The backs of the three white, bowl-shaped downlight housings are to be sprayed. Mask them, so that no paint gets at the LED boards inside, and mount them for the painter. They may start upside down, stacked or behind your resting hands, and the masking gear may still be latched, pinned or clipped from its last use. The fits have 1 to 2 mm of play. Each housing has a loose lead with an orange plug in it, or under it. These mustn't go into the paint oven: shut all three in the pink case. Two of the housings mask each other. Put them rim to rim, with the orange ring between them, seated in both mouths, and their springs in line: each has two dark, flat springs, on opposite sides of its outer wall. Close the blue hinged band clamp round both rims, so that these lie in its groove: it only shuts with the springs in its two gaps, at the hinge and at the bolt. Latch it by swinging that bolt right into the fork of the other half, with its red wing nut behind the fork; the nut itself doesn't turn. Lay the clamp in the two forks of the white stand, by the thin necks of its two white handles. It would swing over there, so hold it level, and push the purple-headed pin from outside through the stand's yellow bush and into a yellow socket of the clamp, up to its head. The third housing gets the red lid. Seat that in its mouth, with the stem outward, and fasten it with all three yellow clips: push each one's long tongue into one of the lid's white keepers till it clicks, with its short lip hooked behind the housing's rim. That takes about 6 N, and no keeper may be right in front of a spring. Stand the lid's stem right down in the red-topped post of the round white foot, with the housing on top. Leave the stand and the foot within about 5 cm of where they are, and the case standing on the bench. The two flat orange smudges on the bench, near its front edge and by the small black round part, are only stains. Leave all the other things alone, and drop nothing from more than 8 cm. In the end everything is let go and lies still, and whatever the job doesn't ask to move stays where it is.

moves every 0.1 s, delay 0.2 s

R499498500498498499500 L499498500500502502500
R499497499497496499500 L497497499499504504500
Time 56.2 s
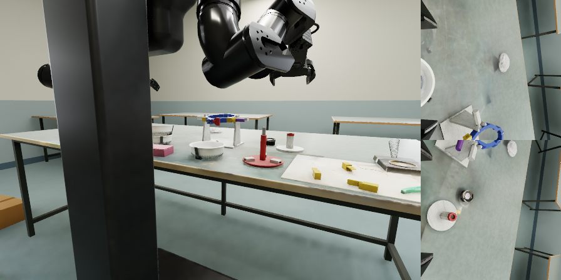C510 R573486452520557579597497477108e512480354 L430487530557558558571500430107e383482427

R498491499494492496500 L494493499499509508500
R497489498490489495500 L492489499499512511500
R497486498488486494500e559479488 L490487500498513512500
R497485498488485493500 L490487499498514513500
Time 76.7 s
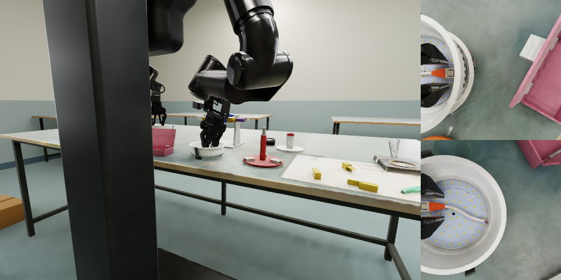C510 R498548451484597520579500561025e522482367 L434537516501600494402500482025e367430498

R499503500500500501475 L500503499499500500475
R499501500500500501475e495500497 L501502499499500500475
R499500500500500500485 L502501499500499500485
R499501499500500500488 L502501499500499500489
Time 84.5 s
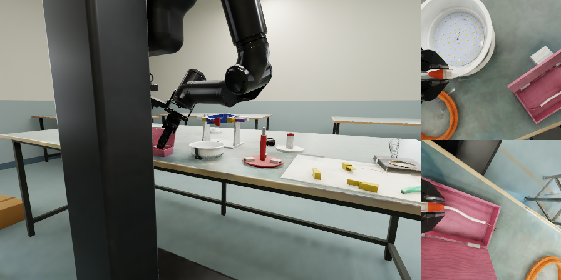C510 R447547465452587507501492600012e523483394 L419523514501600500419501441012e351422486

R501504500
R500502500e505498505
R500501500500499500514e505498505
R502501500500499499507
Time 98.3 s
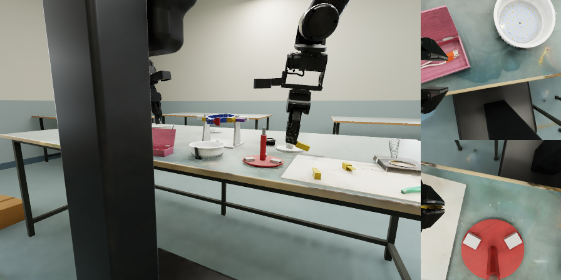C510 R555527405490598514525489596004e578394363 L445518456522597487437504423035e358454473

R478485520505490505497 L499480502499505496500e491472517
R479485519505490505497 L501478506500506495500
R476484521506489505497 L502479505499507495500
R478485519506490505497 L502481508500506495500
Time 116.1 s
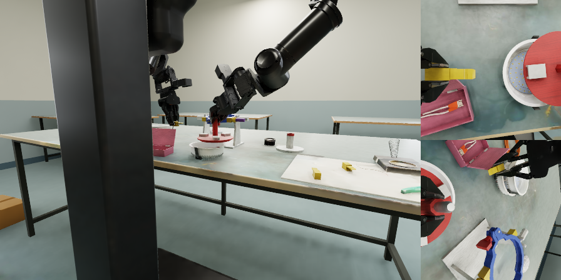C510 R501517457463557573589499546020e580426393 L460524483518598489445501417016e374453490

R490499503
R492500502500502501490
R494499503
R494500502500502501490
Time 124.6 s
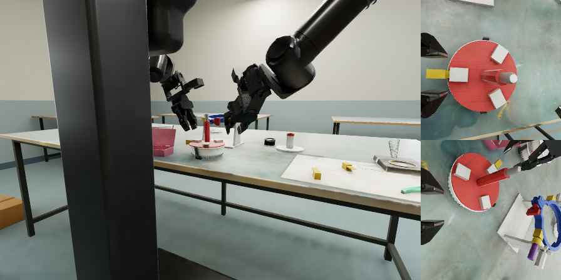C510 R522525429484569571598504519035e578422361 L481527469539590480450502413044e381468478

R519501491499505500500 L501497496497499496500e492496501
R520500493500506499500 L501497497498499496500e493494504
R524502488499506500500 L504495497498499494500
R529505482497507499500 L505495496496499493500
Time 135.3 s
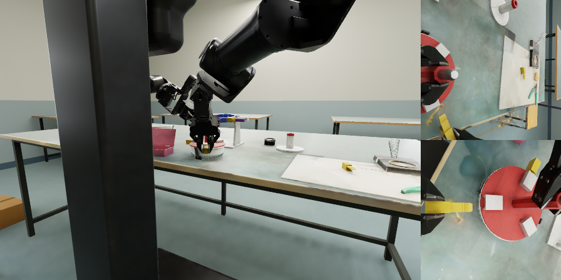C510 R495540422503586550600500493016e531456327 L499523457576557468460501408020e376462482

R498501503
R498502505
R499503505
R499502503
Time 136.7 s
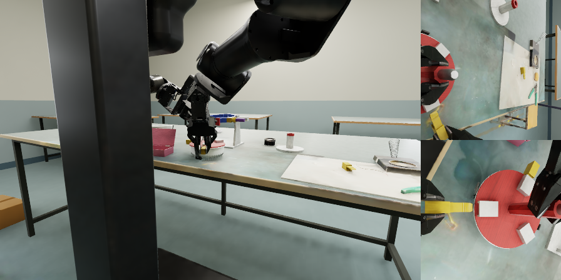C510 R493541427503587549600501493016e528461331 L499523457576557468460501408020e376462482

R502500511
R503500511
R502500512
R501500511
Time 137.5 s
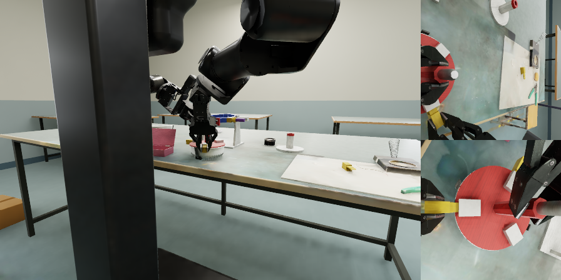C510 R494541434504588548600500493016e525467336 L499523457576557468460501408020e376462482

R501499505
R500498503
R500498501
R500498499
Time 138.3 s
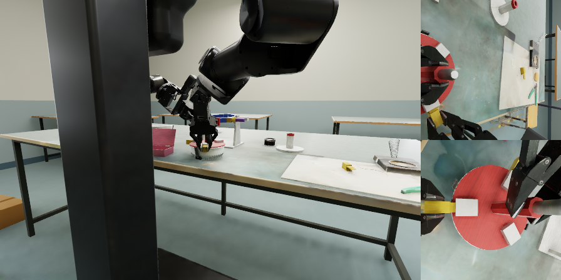C510 R494541434504587549600500492016e525467336 L499523457576557468460501408020e376462482

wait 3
R500499501
hold
R500499502500501501518
R500499502500501501518
R500499501501500500515
R501500499500500499505
R500492493
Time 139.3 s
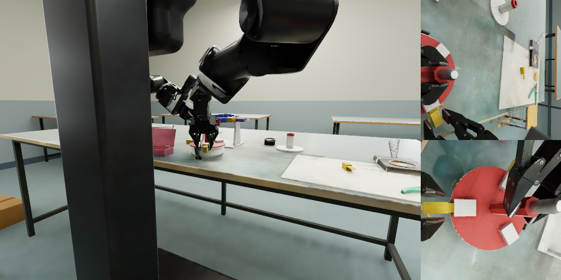C510 R494540435504587549600501492032e525466335 L499523457576557468460501408020e376462482

R499484490
R505481488500496500500
R510482487500492499500
R520491490500487498500
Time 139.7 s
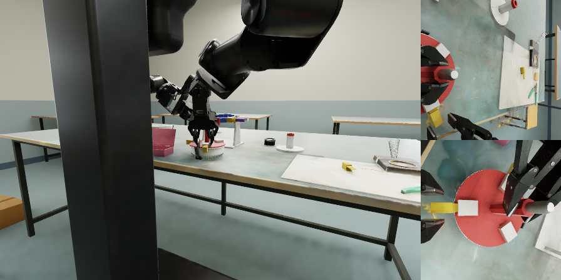C510 R494535431502587549600501494032e529463334 L499523457576557468460501408020e376462482

R524499494499483498500
R531502498500482496500
R532501500500481496500
R532502499500481495500
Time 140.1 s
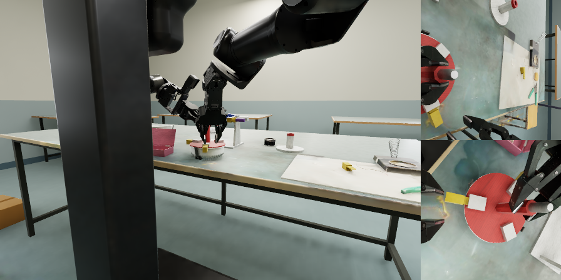C510 R502532428493587548599500516032e543454334 L499523457576557468460501408020e376462482

R533503500501481495500
R531504498500481496500
R532504497499482496500
R532503498499482496500
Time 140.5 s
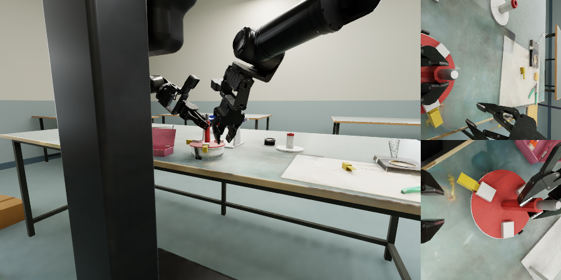C510 R512533427483588545590496543032e560443340 L499523457576557468460501408020e376462482

R532503498500481496500
R532504497500481496500
R532504496499482496500
R532504497500482496500
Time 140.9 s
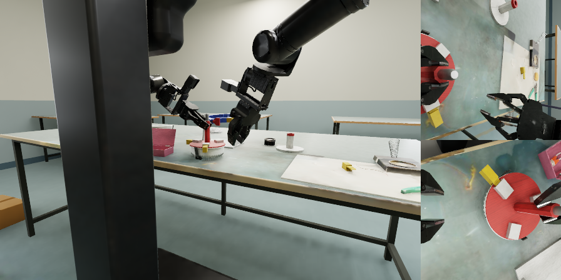C510 R523534425474588539575493566032e569431345 L499523457576557468460501408020e376462482

R532503498500482496500
R532504497499482496500
R532503499500482496500
R533503499500482496500
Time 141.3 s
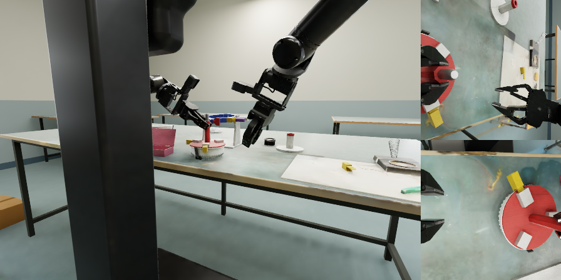C510 R535535423467590529550491586032e573424349 L499523457576557468460501408020e376462482

R533503499500482496500
R534503501501482496500
R533502501501483497500
R533502501500483497500
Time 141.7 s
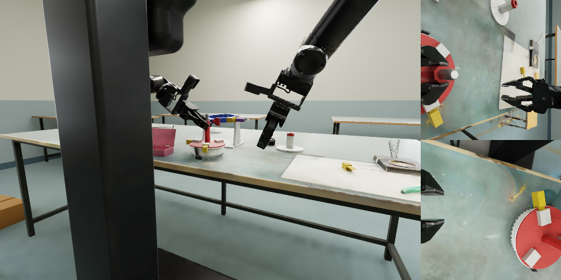C510 R546536421464591519524490596032e573425350 L499523457576557468460501408020e376462482

R533502502500483496500
R532502503501483496500
R532501503501483497500
R532501503501483497500
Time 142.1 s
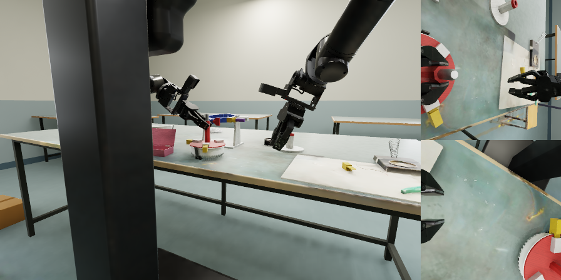C510 R557537420463593508497490599032e572432352 L499523457576557468460501408020e376462482

R532502503501483497500
R531502502501482497500
R531501503501482497500
R531501503501483497500
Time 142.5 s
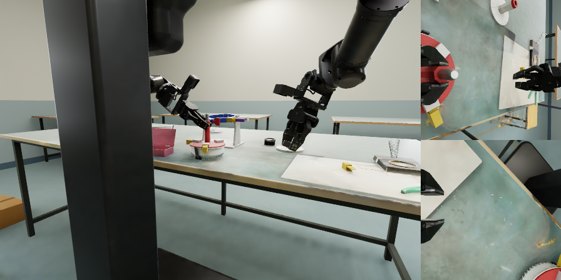C510 R568538418465594498469491595032e571440358 L499523457576557468460501408020e376462482

R531501504501483497500
R530501503500483497500
R530500504500483497500
R529500504501483497500
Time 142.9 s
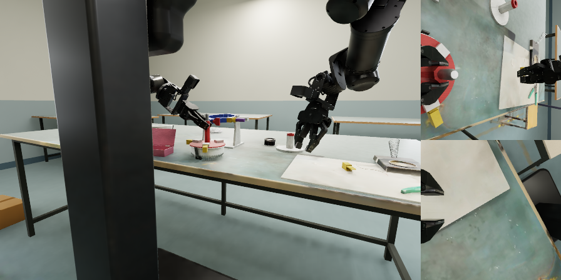C510 R578539417470595490447492585032e571446368 L499523457576557468460501408020e376462482

R529499505501483497500
R529499504501482498500
R529498506501482498500
R530498503500481497500
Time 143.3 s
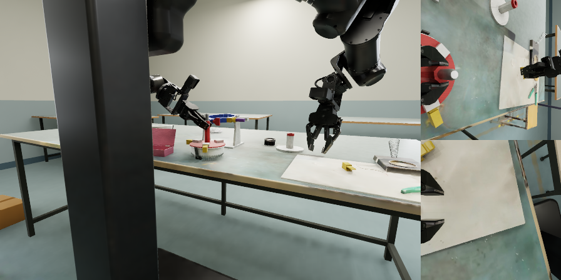C510 R590540417477596483425494566032e573446382 L499523457576557468460501408020e376462482

R531498501500479496500
R529498500499480496500
R525499498499483496500
R518499499499488497500e505486506
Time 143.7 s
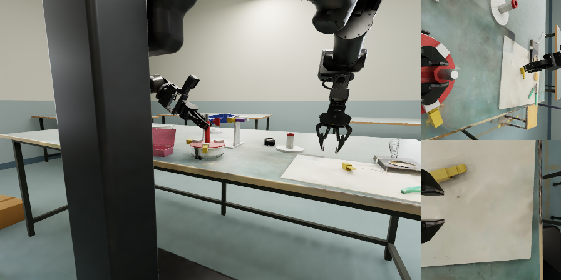C510 R600540417484596478411496546032e575441388 L499523457576557468460501408020e376462482

R515499498499491498500e505487505
R515499499500492498500
R514499499500493498500
R510499499500494499500
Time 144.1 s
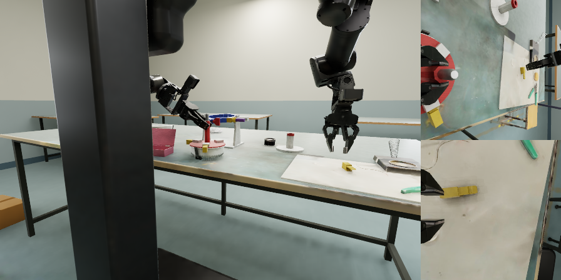C510 R606540416491597476405499531032e577437390 L499523457576557468460501408020e376462482

R508499500500495499500
R507499500500496499500
R507499500500497499500
R507499500500497499500
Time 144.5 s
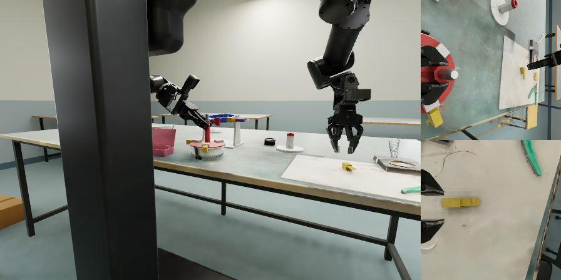C510 R609540416493597475403500524032e577436390 L499523457576557468460501408020e376462482

R508500500500496499500e502493504
R505500501e502493504
R505498500
R503498501
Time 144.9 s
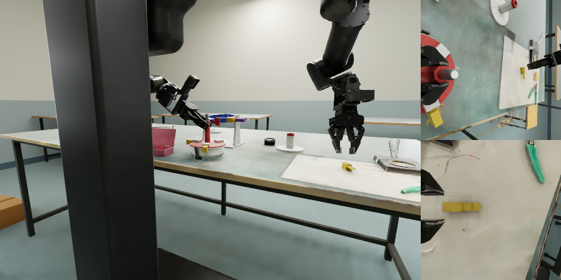C510 R610541415495597474402500520032e578435390 L499523457576557468460501408020e376462482

R502499501
R502499501
R502499501
R502499501
R502499501
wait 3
R500503499
R499505498
R497512496
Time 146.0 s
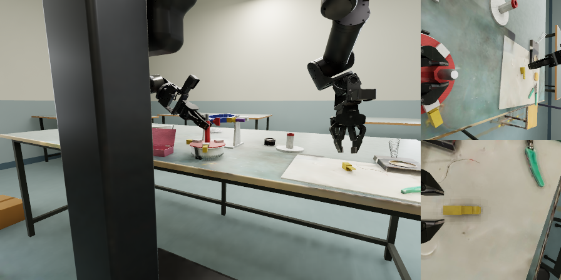C510 R611541416496597475402501520032e578435391 L499523457576557468460501408020e376462482

R497516495
R497513495
R497511495
R497510496
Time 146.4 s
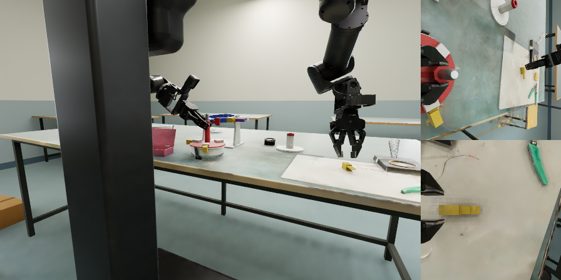C510 R611545414496597475402501520032e577436391 L499523457576557468460501408020e376462482

R497510497
R498508498
R498506498
R499505498
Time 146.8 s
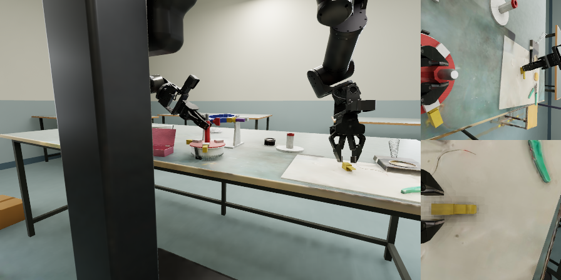C510 R610548414496597475402501520032e576438392 L499523457576557468460501408020e376462482

R499505498500500501500
R498506498
R499506497
R499503497499500500468
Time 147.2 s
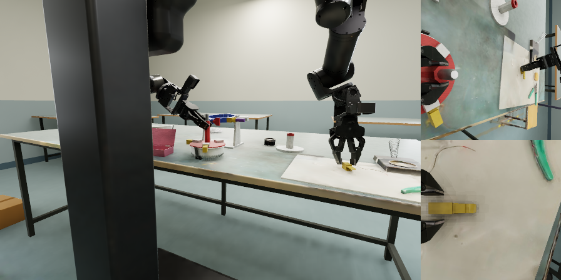C510 R610550413495597475402500521032e576439392 L499523457576557468460501408020e376462482

R499501498499500500468
R499501499500500500478
R499501499500500500485
R499501499500500500485
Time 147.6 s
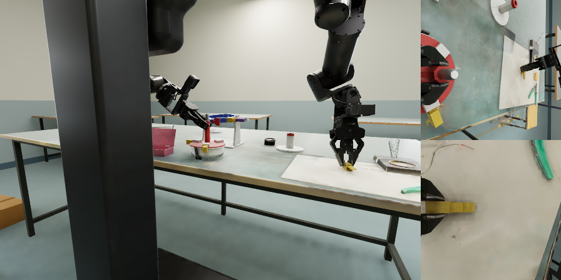C510 R610551413495597475402500521016e575440392 L499523457576557468460501408020e376462482

R499501499500500500485
hold
hold
hold
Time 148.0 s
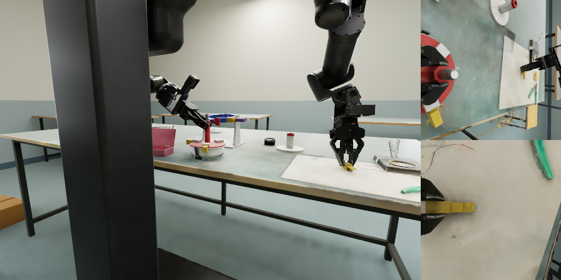C510 R610551413495597475402500521016e576439392 L499523457576557468460501408020e376462482

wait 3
R498495500
R497490501
R489484509500504501490
R481480518501507500490
R475486526501509500490
R473493526501509500490
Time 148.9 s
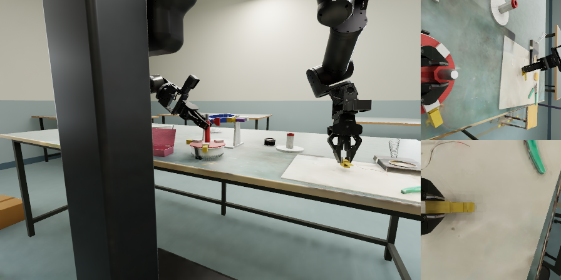C510 R605546415494596474403500525016e576439392 L499523457576557468460501408020e376462482

R471498524501509501490
R471498523501510501490
R471498523501510501490
R469498524501510501490e497502508
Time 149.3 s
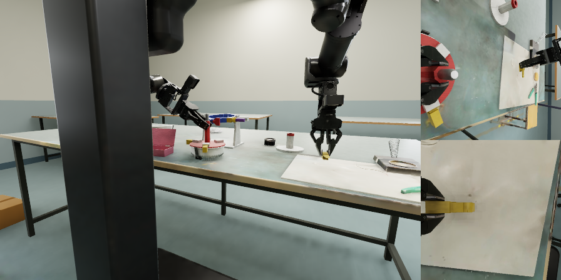C510 R594544424491597475407501538016e575440394 L499523457576557468460501408020e376462482

R470498522500510501490e498501507
R475497520499509499490
R474498522501509500490
R471499521501509501490
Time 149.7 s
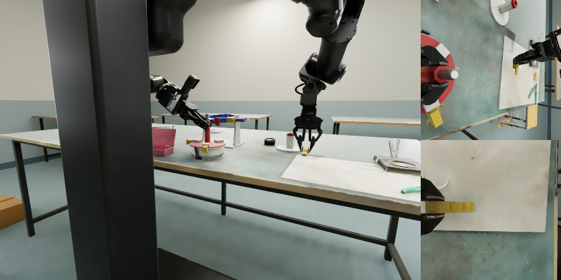C510 R580543435487597478415501552016e573443396 L499523457576557468460501408020e376462482

R470498522500509501490
R469498522500508501490
R470499522501508500490
R470499522501509500490
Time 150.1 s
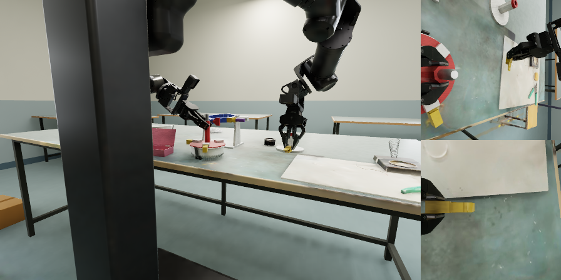C510 R569542444484597480422500563016e571447396 L499523457576557468460501408020e376462482

R469498521500509501490
R469498522500508501490
R469498523501508500490
R470497523501509500490
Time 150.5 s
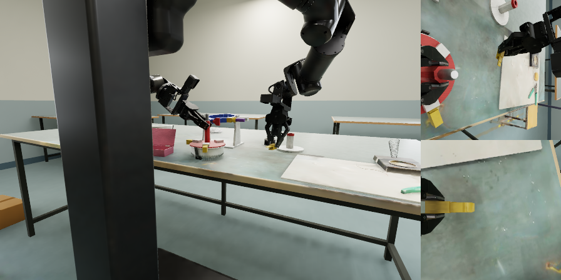C510 R559542451482597482430501572016e570449396 L499523457576557468460501408020e376462482

R470497522500509501490
R469497523501509501490
R469497523501508501490
R469497522500508501490
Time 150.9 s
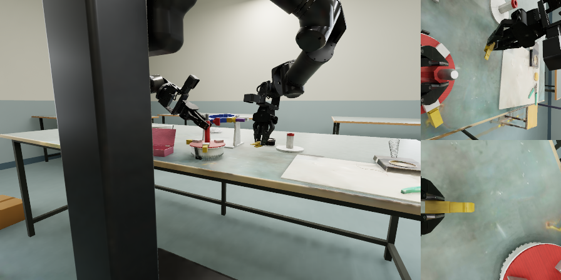C510 R546541461480597485442500582016e567453397 L499523457576557468460501408020e376462482

R472498521501508500490
R476498517501506500490
R482498513500505500490
R485499511500504500490
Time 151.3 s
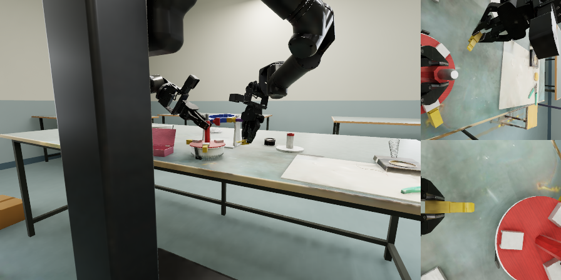C510 R536541468478597487450500587016e564456399 L499523457576557468460501408020e376462482

R486500508501503501490
R488500506
R492500505501502500490
R493500505
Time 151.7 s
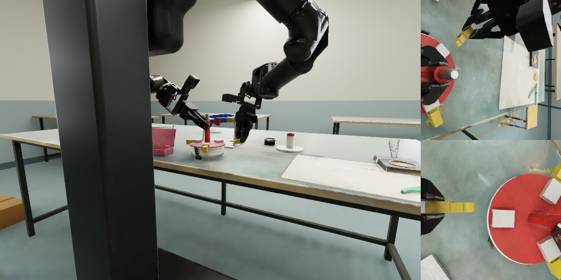C510 R531541471477597488454500589016e562458401 L499523457576557468460501408020e376462482

R494500504
R495500504500501500490
R495501502
R495502501
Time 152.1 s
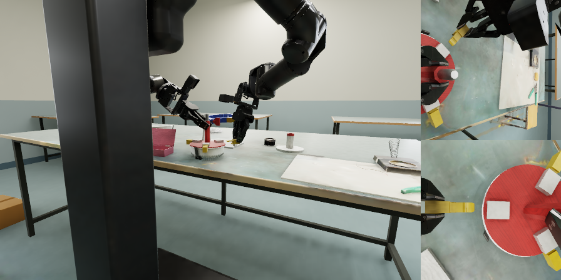C510 R528541472477597489456500590016e561459401 L499523457576557468460501408020e376462482

R496501500
R498501500
hold
hold
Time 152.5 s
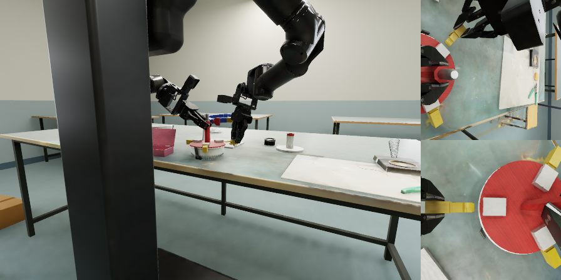C510 R527542472477597489457500590016e560460401 L499523457576557468460501408020e376462482

hold
R499499500
R498498498500501499490
R496498496
R494498495
R492499495
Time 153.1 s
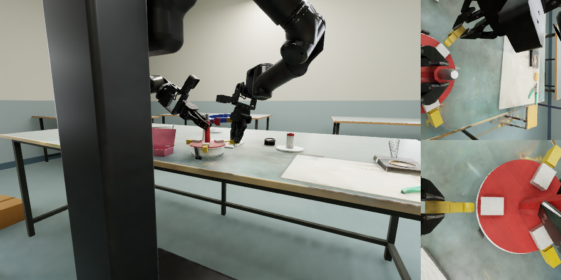C510 R526542471477597489457500590016e560460401 L499523457576557468460501408020e376462482

R492500496
R491500495
R491501495
R490501495
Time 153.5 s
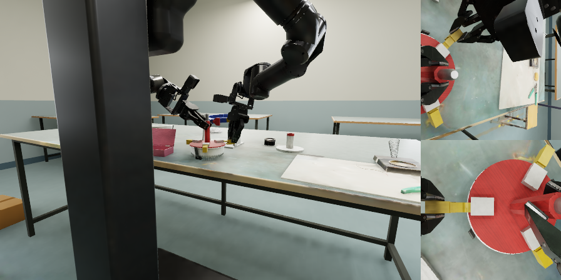C510 R523541470478597489458500591016e560461399 L499523457576557468460501408020e376462482

R488501494
R489501494
R488501494
R492500496
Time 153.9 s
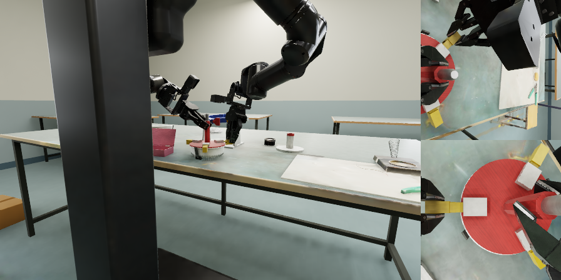C510 R520541468478597489458500591016e560461398 L499523457576557468460501408020e376462482

R494500497
R496500498
R498500499
R499500500
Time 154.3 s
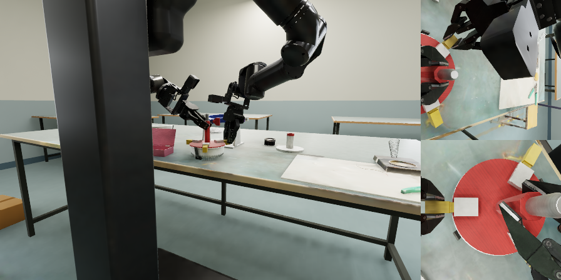C510 R519541468478597489458500591016e560462397 L499523457576557468460501408020e376462482

R501500500
R502500501
R502500501
R502500501
